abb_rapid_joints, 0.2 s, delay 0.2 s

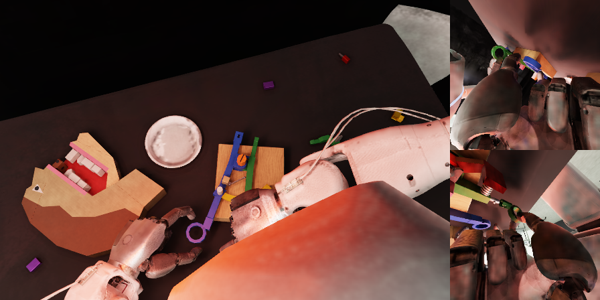R joints 85 -40 -30 111 -117 -8 7, 235 3 81, -23 24 -94, -51 -86 -9, 7, tips -45 -86 191, -46 -103 194, -28 -77 96, -8 -81 89, 9 -88 81. L joints 87 -57 -49 105 -76 -45 11, 312 87 53, -6 -72 -70, 99 -15 7, 56, tips -60 60 197, -58 127 198, -29 79 95, -10 81 92, 9 87 82. Camera 186 62 801, 34 -14 -93, -37 -93 0
T_ROB_R: MoveAbsJ [85.1,-40.1,-29.6,111.0,-117.2,-8.5,6.9], vmax, fine, tool0;
T_ROB_R: g_MoveTo 6.5;
T_ROB_R: Set_thumb [-45.5,-86.4,190.9];
T_ROB_R: Set_index [-46.3,-103.2,194.5];
T_ROB_R: Set_middle [-28.1,-76.8,96.2];
T_ROB_R: Set_ring [-8.0,-81.2,89.4];
T_ROB_R: Set_little [9.5,-88.5,80.7];
T_ROB_L: MoveAbsJ [86.8,-56.7,-49.4,104.6,-76.4,-44.5,11.2], vmax, fine, tool0;
T_ROB_L: g_MoveTo 56.3;
T_ROB_L: Set_thumb [-60.3,59.7,197.4];
T_ROB_L: Set_index [-57.8,127.3,198.3];
T_ROB_L: Set_middle [-28.7,78.7,95.4];
T_ROB_L: Set_ring [-9.7,80.8,91.6];
T_ROB_L: Set_little [8.8,87.5,81.6];

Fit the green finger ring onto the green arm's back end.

T_ROB_R: MoveAbsJ [85.1,-40.0,-29.6,111.0,-117.2,-8.5,7.0], vmax, fine, tool0;
T_ROB_R: g_MoveTo 0.0;
T_ROB_R: Set_middle [-28.0,-76.6,96.3];
T_ROB_L: MoveAbsJ [82.3,-57.4,-44.9,103.2,-78.4,-43.9,11.3], vmax, fine, tool0;
T_ROB_L: g_MoveTo 55.4;
T_ROB_L: Set_thumb [-60.2,59.9,197.4];
T_ROB_L: Set_index [-57.6,127.0,198.3];
T_ROB_L: Set_middle [-28.7,78.7,95.3];
